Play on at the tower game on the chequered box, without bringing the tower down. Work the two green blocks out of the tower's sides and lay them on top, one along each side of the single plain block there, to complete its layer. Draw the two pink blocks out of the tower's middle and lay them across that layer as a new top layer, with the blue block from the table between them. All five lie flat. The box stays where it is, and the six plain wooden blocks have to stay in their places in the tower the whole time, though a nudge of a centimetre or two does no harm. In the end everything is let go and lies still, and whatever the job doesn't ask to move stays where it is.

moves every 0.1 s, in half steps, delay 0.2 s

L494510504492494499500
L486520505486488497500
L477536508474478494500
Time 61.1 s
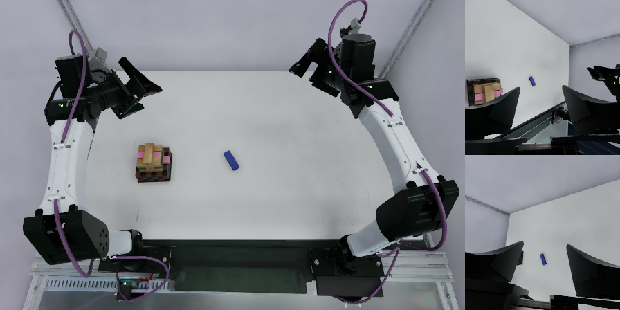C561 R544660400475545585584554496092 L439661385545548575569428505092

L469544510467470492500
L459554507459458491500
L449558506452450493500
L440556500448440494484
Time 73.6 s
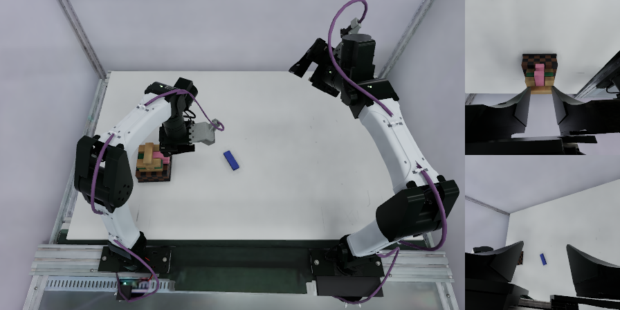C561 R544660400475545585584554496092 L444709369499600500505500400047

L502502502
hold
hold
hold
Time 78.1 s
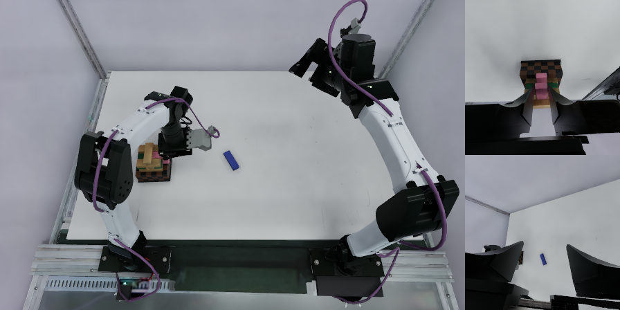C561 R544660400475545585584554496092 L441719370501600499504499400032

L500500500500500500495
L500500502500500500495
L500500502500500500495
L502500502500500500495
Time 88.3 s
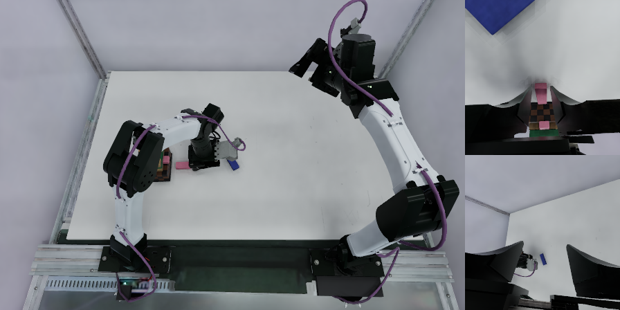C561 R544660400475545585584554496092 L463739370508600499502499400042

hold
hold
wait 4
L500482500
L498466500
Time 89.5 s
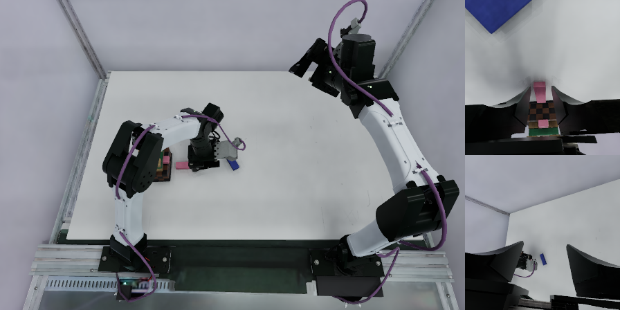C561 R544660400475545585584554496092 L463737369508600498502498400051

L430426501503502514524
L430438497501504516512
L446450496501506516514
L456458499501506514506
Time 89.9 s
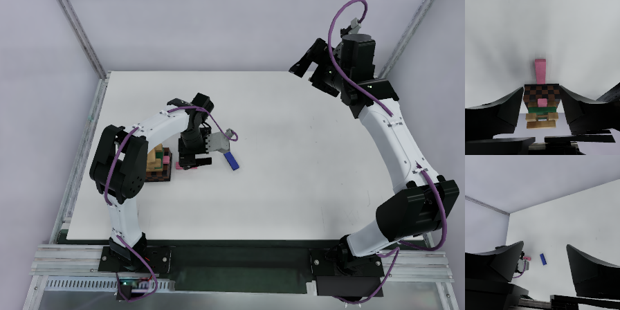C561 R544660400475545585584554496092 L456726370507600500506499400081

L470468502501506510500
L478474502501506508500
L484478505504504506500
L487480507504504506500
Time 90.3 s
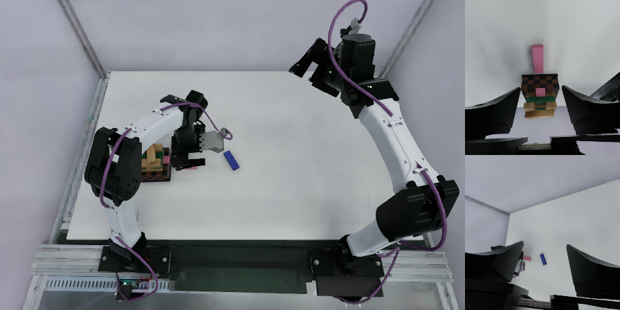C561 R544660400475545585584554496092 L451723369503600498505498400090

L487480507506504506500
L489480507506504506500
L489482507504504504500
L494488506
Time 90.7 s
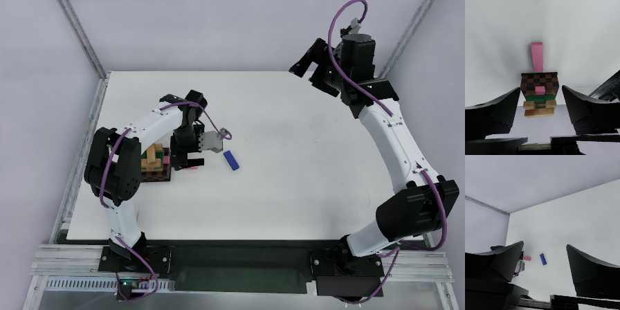C561 R544660400475545585584554496092 L450722369502600498505498400090

L496494504
hold
hold
hold
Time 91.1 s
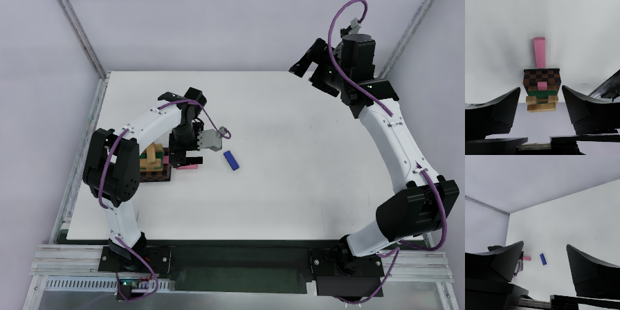C561 R544660400475545585584554496092 L449720370500600500503500400090

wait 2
L488504499
L478506498
L478506498
L476508492500502500500
L479512488
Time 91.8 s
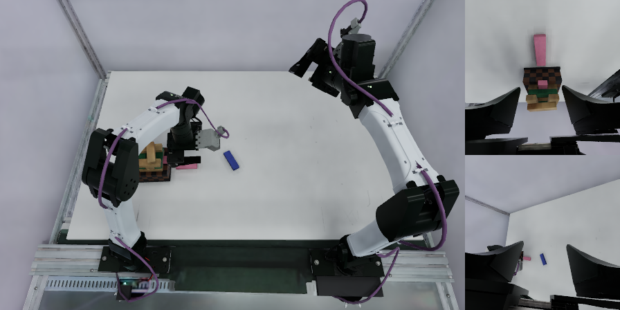C561 R544660400475545585584554496092 L447720370500600500504500400090

L479516486
L480516493
L482520493
L486524493498504500500
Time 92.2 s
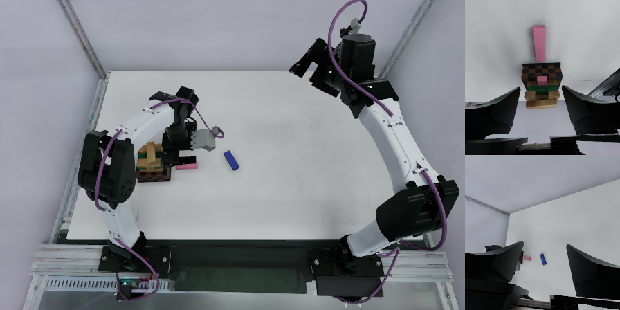C561 R544660400475545585584554496092 L444719370500600500503500400090

L488526493
L492522493
L496518494
L498514494
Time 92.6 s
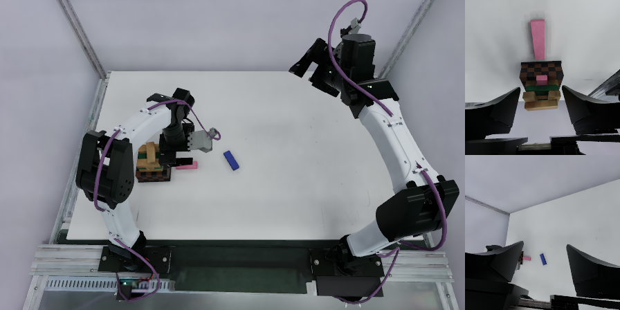C561 R544660400475545585584554496092 L441721370500600499502499400090

L498514494
L499514492
L499512492
L500506496
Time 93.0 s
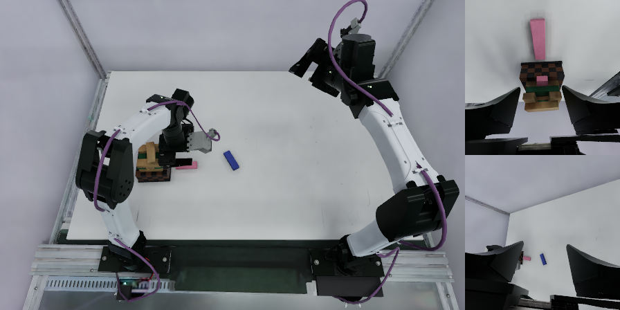C561 R544660400475545585584554496092 L441722370500600499502499400090

hold
hold
hold
hold
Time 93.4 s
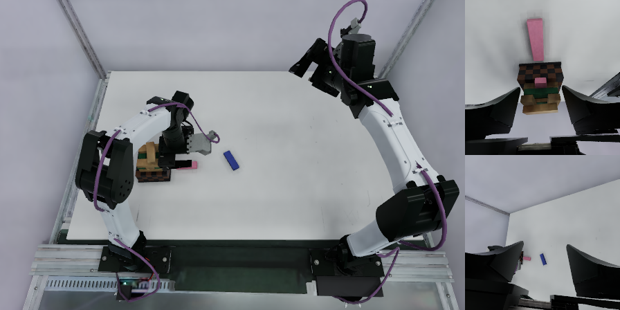C561 R544660400475545585584554496092 L441723369499600499502499400090

hold
L496502500
L490502501
L490502501
L488502499
L490502499
L494502500
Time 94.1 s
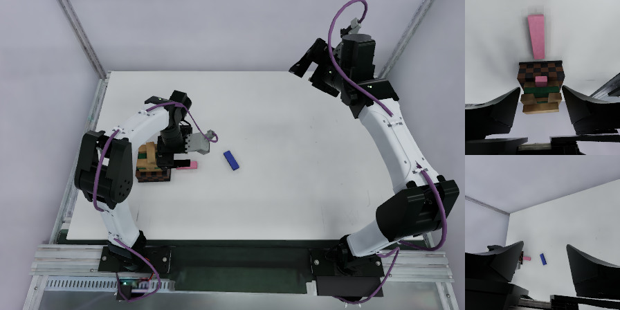C561 R544660400475545585584554496092 L439723369499600499502499400090

hold
hold
hold
hold
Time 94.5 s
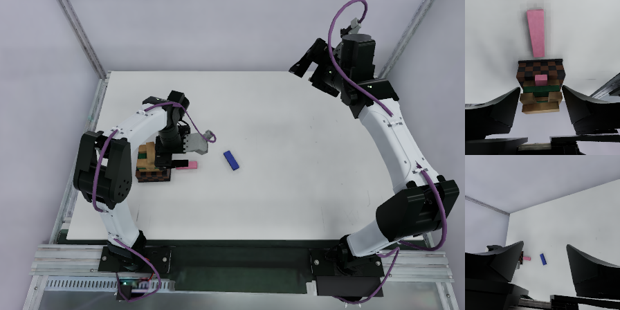C561 R544660400475545585584554496092 L438723369499600499502499400090

L500500498498500500485
L500500498498500500485
L500500500498500500473
L500500500498500500483
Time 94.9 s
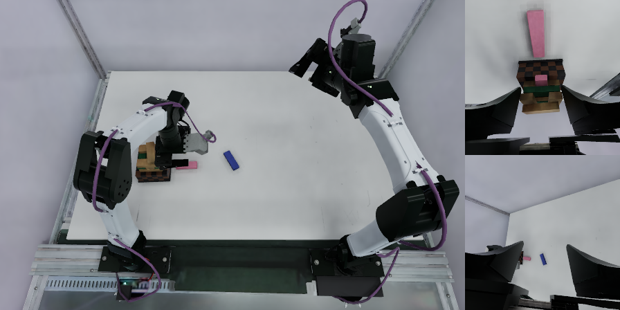C561 R544660400475545585584554496092 L438723369500600499502499400082

L500500500498500500487
L500500500498500500488
L500500502500500500488
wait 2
L508500499
L516500497500502500490
L525500494
L529500492
L537500489
L541500487
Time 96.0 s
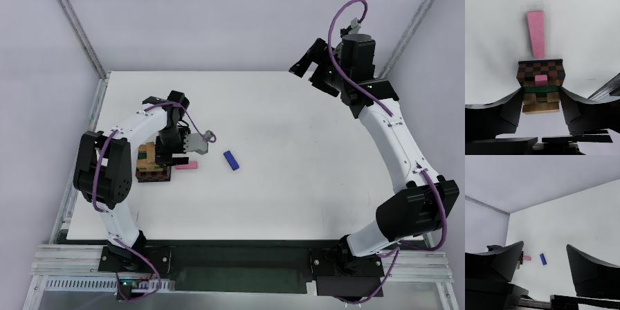C561 R544660400475545585584554496092 L439723369500600499501499400073

L543500485
L543500483
L535482487
L525462490
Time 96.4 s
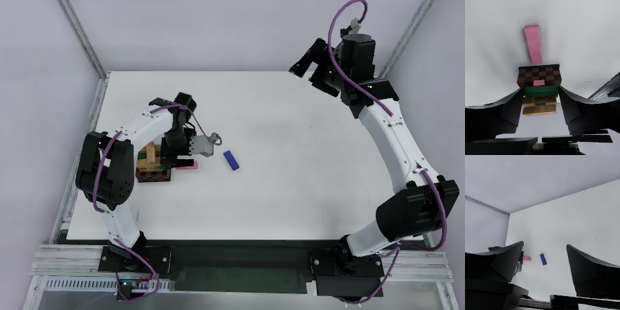C561 R544660400475545585584554496092 L443723368500600499499499400073

L514442495
L508430497
L507446490
L503466486
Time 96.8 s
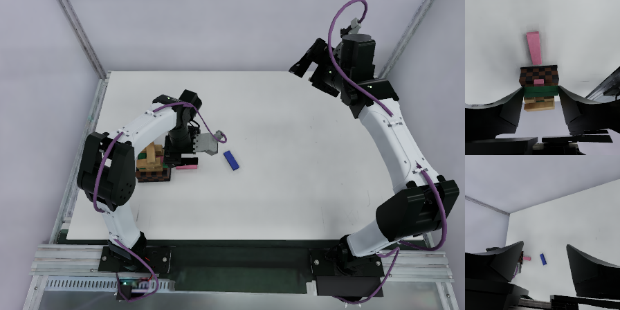C561 R544660400475545585584554496092 L447719368501600499499499400073

L503482482
L503488486
L507488490
L507488492
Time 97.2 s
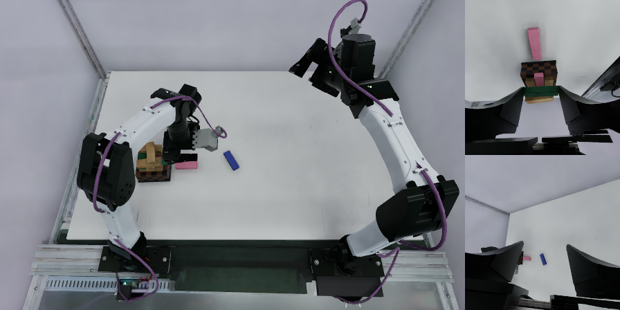C561 R544660400475545585584554496092 L446715367500600498499498400073

L508488495
L506490498
L502494500
hold
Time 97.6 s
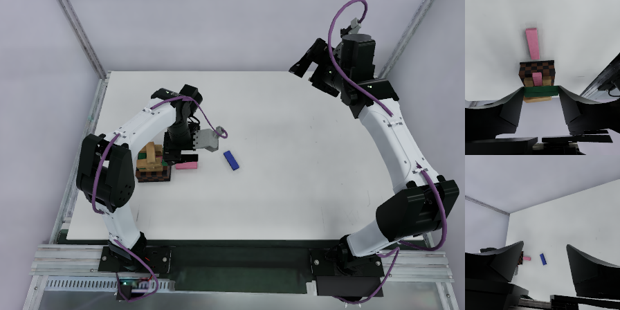C561 R544660400475545585584554496092 L447713366500600498501498400073

hold
L498500504
hold
hold
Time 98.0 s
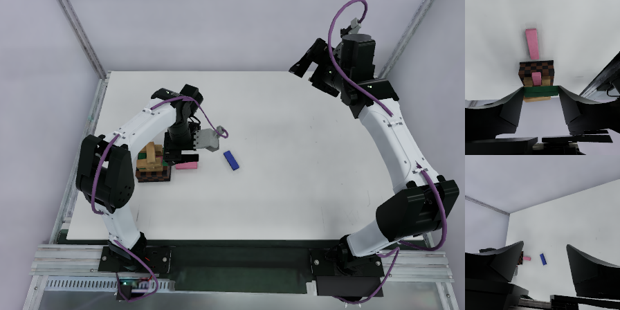C561 R544660400475545585584554496092 L447713366500600498501498400073

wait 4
L487500509
L475502514502496500490
L467502518504496502490
L461504517
L461504515502498504490
L465506513
L467506512502500504490
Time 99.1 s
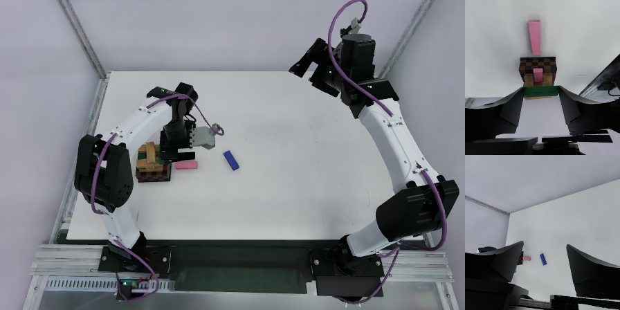C561 R544660400475545585584554496092 L444713368499600499504499400073

L471508510
L479508509
L482508505
L482508503
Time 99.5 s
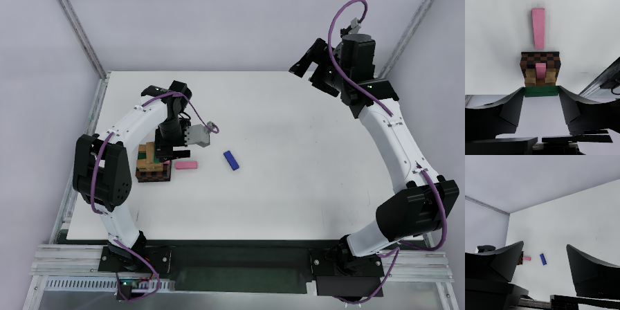C561 R544660400475545585584554496092 L440713369498600500506500400073

L488514501
L494518498
L496520494498504502490
L495522490494504502490
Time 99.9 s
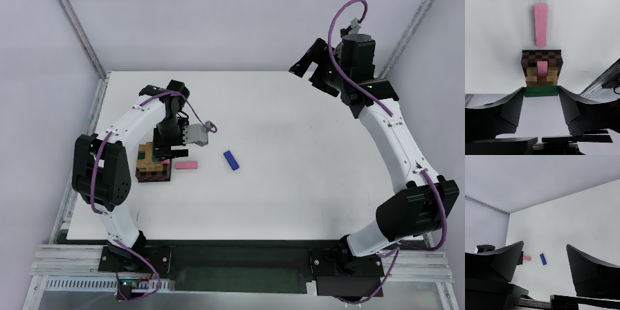C561 R544660400475545585584554496092 L439713370498600501506501400073

L491522487494502502490
L491520489494502502490
L493520487494502502490
L495518490494504502490
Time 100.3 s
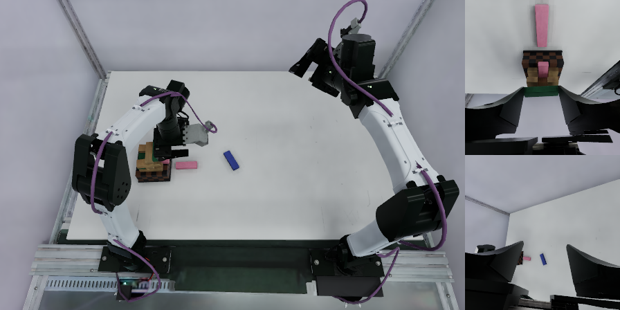C561 R544660400475545585584554496092 L439713370497600501506501400073

L495518490494504502490
L493518489494502502490
L495516490
L496510494
L498506500
hold
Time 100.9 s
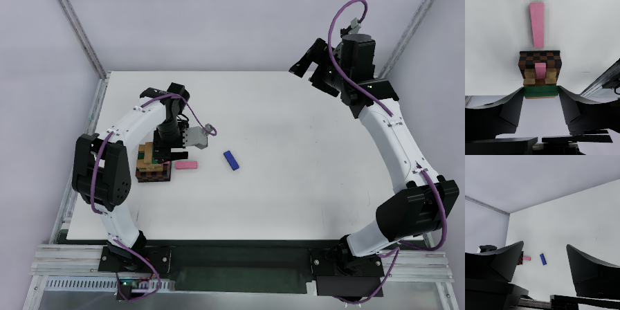C561 R544660400475545585584554496092 L438715369497600499505499400073

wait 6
L496502502
L492500505500498500490
L492500505
L496500504
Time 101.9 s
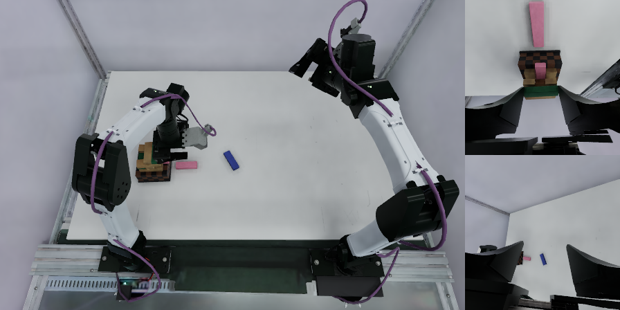C561 R544660400475545585584554496092 L437715369497600499505499400073

L502502504
L504504502
L504504500
L504504500
L504504500
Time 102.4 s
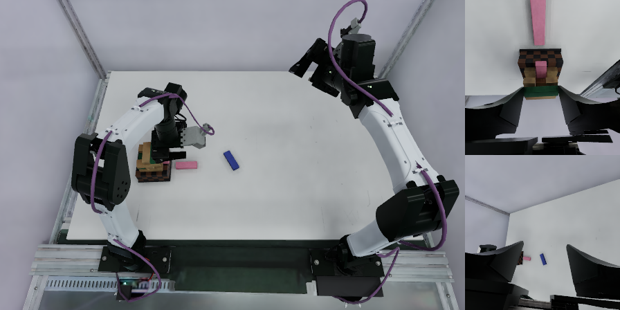C561 R544660400475545585584554496092 L436715369497600499506499400073

L502504498
L502502498
L502502498
L502502498
L502502498
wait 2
L500502498498500500519
L500502498498500500519
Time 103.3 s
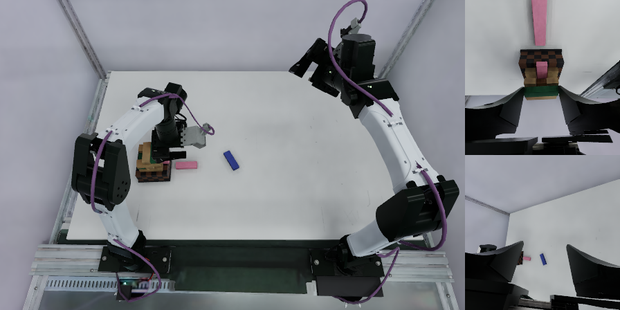C561 R544660400475545585584554496092 L436715370497600499506499400073

L500500498500500500517
hold
hold
hold
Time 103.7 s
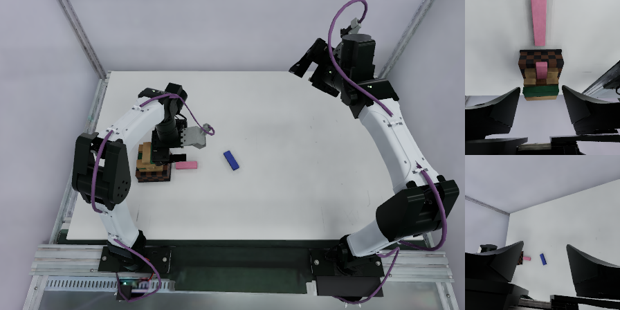C561 R544660400475545585584554496092 L436716370497600499506499400090

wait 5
L508480501
L516464499
L528438498502500496500
L540416497507500492500
L502398494514500479500
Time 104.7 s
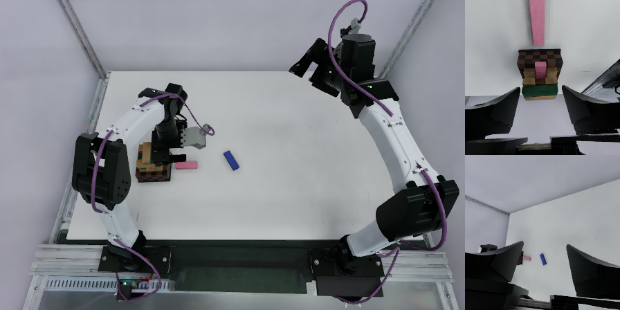C561 R544660400475545585584554496092 L437715369496600498505498400090

L461390487517502465500
L407408483518506449500
L372432489516512439500
L388494492506518438500
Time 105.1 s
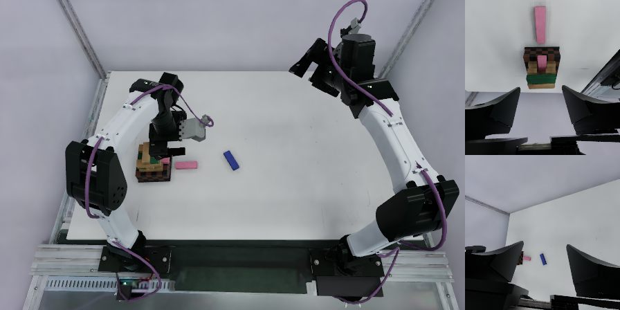C561 R544660400475545585584554496092 L436703369506600504505504400090

L420546492496526440500
L464572497492526445500
L488574503492524449500
L504556504493518459500
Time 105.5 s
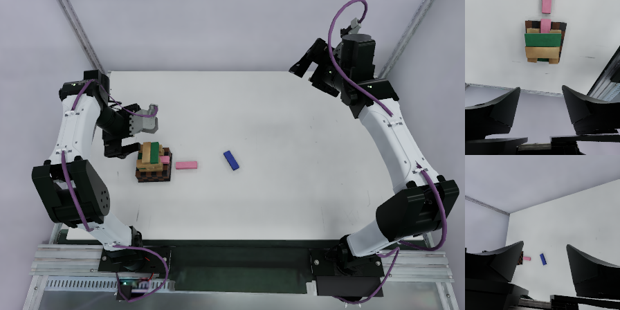C561 R544660400475545585584554496092 L413700368531595509510507401090

L508538503494512469500
L514520499496508478500
L516508495497504484500
L514502495497502488500
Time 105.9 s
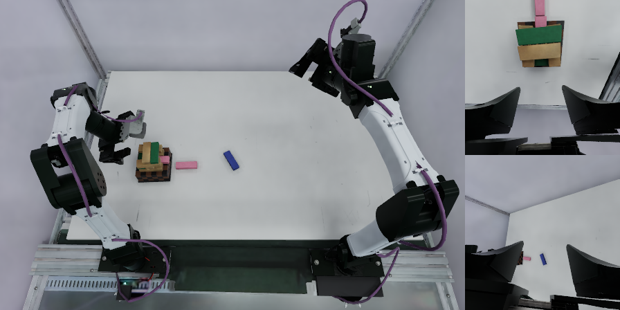C561 R544660400475545585584554496092 L410710369546589503503501400090

L513500493497500490500
L511500493497500490500
L511500493495498490500
L509502493495498492500
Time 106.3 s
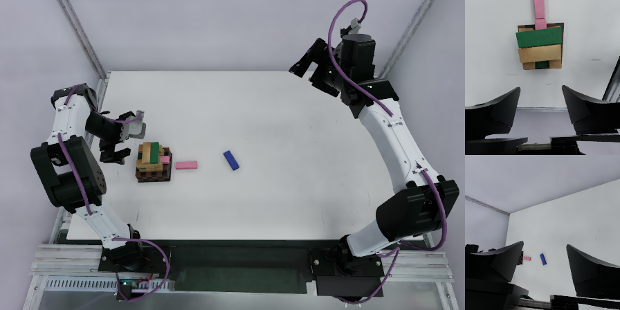C561 R544660400475545585584554496092 L411710369548588502501502400090

L506502494496498494500
L504502498
hold
hold
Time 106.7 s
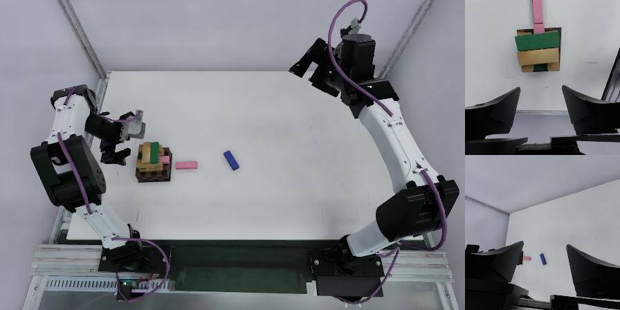C561 R544660400475545585584554496092 L412710369551586501502500400090

hold
hold
L500518498
L504532500498500502500
L504530502
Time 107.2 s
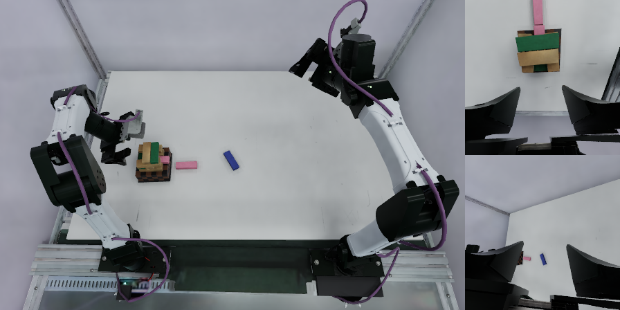C561 R544660400475545585584554496092 L412710368552586501502500400090

L501528512
L501526516506498504500
L501528514504498504500
L503526514504498504500
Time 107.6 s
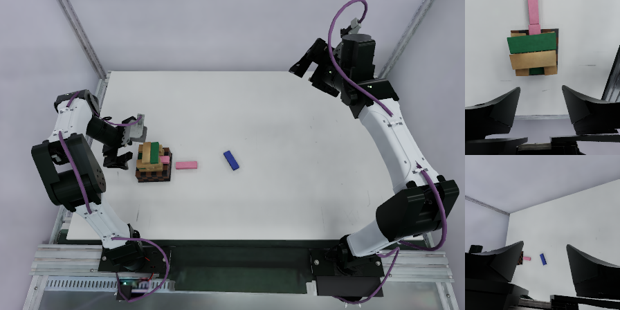C561 R544660400475545585584554496092 L413715367552585499502498400090

L503518516504498504500
L505518516504498504500
L507518515
L509520513
